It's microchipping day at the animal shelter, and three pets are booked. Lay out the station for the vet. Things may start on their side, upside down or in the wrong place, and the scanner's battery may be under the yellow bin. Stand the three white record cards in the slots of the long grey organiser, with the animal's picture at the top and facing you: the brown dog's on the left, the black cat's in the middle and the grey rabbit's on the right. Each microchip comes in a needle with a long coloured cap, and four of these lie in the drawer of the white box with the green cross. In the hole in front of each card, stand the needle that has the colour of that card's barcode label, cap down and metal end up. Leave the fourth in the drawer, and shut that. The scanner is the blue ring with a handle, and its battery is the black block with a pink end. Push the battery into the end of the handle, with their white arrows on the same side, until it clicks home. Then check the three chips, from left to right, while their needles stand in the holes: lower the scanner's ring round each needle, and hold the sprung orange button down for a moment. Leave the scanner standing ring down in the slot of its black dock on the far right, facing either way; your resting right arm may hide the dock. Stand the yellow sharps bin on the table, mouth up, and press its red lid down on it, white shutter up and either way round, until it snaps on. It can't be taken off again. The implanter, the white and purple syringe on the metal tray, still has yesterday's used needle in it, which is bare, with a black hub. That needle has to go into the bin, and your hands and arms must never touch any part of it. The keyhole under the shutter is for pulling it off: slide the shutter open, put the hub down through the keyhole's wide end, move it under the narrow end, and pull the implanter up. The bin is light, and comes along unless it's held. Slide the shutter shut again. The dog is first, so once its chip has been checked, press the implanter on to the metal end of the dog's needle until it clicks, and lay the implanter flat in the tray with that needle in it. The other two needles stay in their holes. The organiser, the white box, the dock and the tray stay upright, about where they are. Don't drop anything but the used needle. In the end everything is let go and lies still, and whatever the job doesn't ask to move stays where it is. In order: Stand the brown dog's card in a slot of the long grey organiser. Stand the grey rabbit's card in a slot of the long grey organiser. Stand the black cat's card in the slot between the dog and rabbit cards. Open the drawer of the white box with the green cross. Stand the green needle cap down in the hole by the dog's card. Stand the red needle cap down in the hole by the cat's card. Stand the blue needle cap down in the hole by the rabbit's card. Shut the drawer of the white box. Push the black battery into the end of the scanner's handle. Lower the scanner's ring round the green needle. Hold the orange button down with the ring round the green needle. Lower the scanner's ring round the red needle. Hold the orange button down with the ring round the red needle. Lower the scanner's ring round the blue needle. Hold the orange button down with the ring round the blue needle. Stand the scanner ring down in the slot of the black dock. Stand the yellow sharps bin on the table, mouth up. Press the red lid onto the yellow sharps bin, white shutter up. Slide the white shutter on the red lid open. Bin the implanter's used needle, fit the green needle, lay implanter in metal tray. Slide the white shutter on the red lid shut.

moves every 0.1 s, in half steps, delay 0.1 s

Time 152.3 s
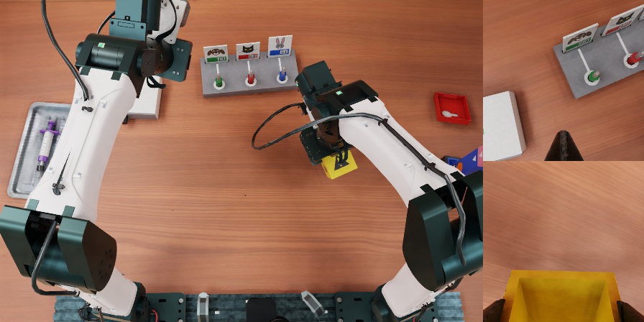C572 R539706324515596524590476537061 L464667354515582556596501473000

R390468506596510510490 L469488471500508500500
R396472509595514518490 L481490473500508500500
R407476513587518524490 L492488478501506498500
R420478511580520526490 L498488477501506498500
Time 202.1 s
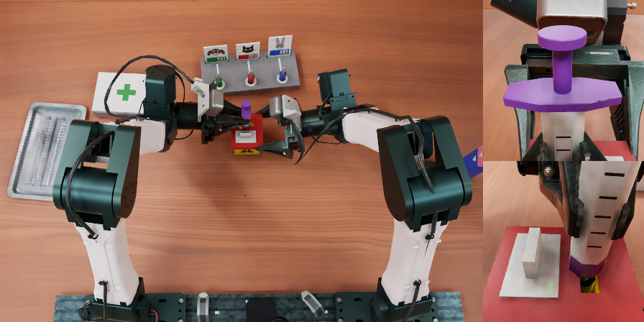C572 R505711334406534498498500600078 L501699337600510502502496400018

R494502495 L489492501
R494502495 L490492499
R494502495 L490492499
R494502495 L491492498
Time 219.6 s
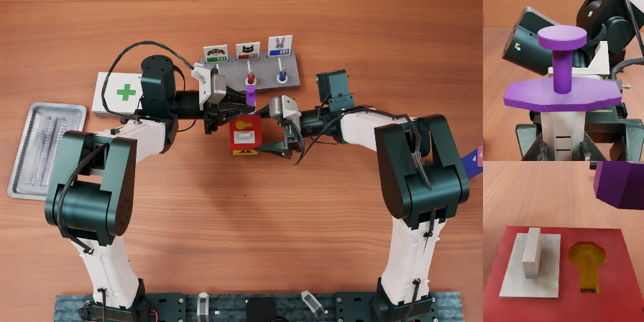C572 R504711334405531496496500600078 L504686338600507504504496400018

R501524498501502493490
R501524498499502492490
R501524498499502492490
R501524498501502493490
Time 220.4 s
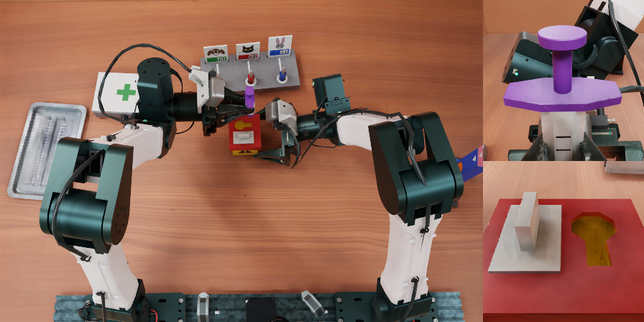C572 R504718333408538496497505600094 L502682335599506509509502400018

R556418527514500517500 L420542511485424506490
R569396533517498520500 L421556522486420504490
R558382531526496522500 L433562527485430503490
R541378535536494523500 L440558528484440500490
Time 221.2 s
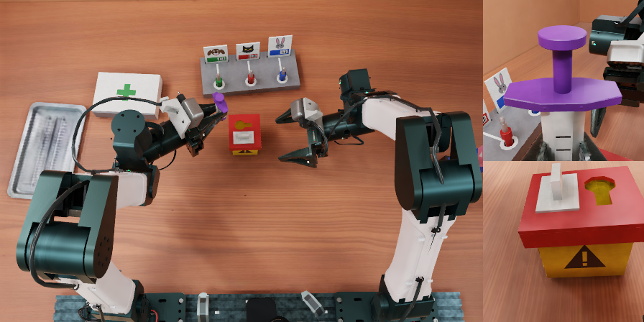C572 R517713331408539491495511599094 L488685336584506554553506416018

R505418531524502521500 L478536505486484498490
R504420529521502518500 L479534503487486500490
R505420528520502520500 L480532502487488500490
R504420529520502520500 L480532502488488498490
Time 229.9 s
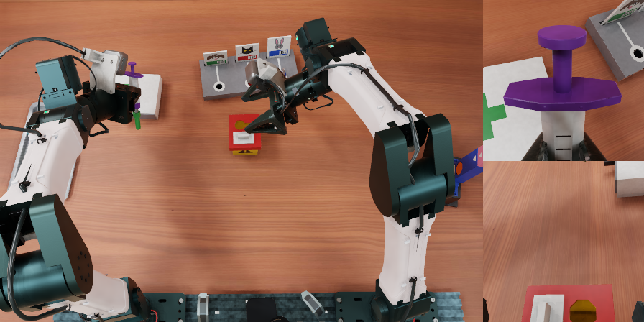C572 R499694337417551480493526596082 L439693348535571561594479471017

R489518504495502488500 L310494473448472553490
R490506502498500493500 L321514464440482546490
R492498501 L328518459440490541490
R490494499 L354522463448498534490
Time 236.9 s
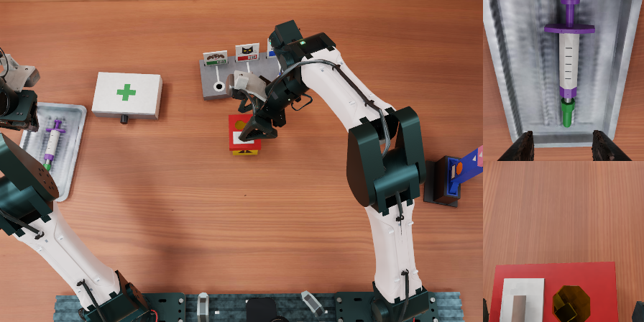C572 R497707336435571474497531595082 L387697330499600492600500492036

hold
hold
hold
R502498501500500500460
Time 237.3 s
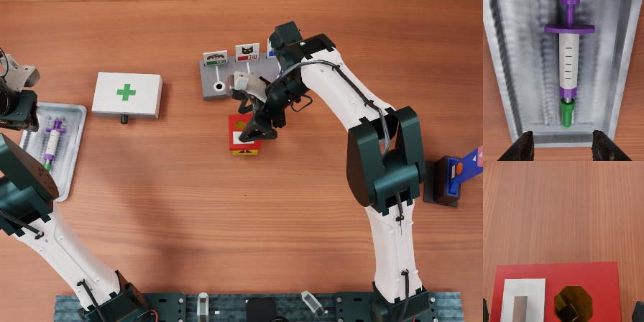C572 R497707336434571474497531595082 L387697330499600492600500492036

R502498501500500500460
R502498501500500500467
R500500500500500500485
R500500500501500498493
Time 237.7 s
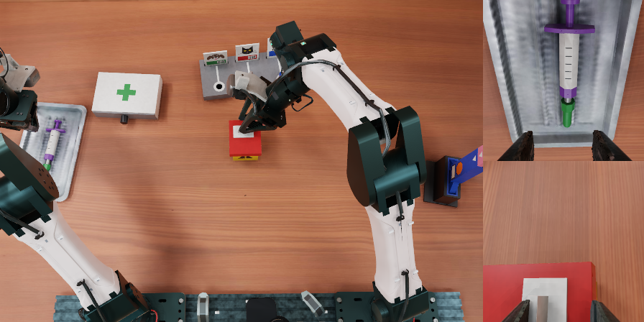C572 R497707336434571474497532595034 L387697330499600492600500492036

hold
hold
hold
R502500501501500498507
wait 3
R500500500501500498518
R502500501501500498518
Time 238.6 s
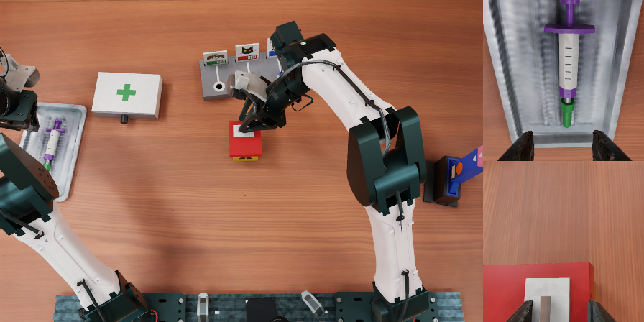C572 R497707336434571474497532595040 L388698330500600492600500492036

R502498501500500500510
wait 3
R497478500503498503500
R497460503
R496448505
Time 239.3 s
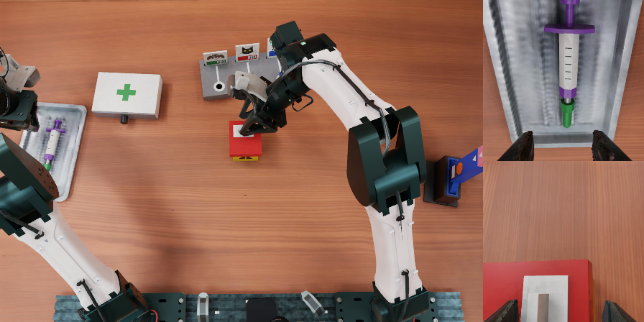C572 R497707336435571473498533594049 L388698330500600492600500492036

R495440509507500504500
R495446506506500505500
R496450505506500505500
R496454507507500504500
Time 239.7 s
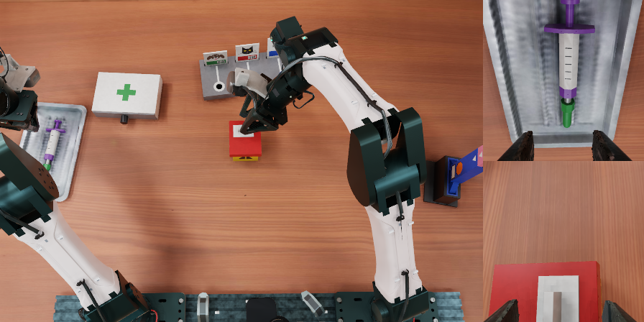C572 R497703336436571473498534594049 L388698330500600492600500492036

R495458506509500505500
R495460509509500505500
R496464507509500505500
R496464507509500505500
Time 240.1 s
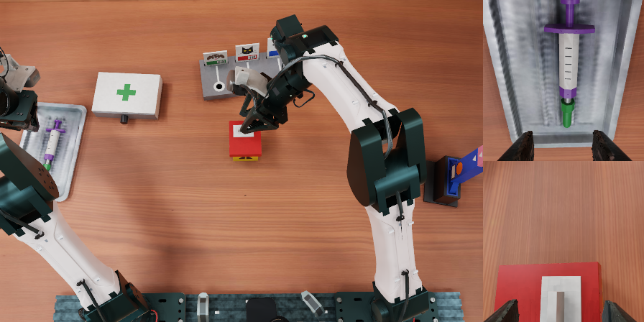C572 R497702336436571473498534594049 L388698330500600492600500492036

R496464507509500505500
R496464507509500505500
R496468505506500505500
R499482502
R498496499
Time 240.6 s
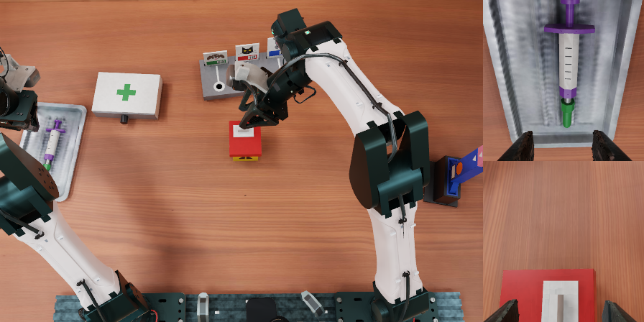C572 R497698337434571476497530595049 L388698330500600492600500492036

R500504497
R500504497
R498504499
R498506499
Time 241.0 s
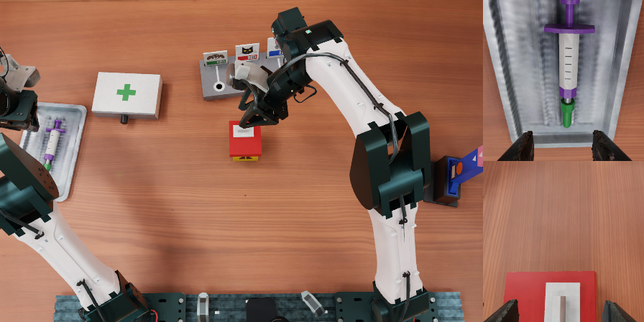C572 R497697337434571476497530595049 L388698330500600492600500492036

R500506500
R500506500
R500506500
R500506500
R500506500
R500506500
R500506500
R500506500
R500506500
R500506500
R500504500
R500504500
R500504500
R500504500
R500504500
R500504500
R500504500
R500504500
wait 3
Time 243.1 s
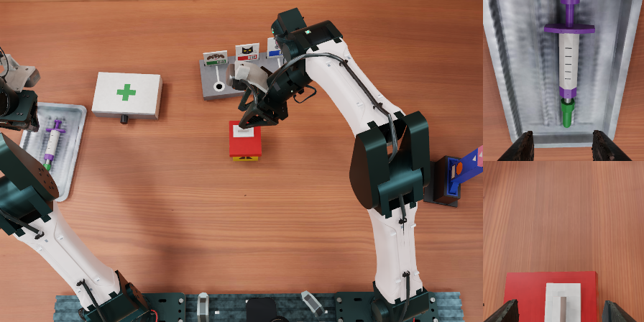C572 R497697337434571475497530595049 L388698330500600492600500492036

done
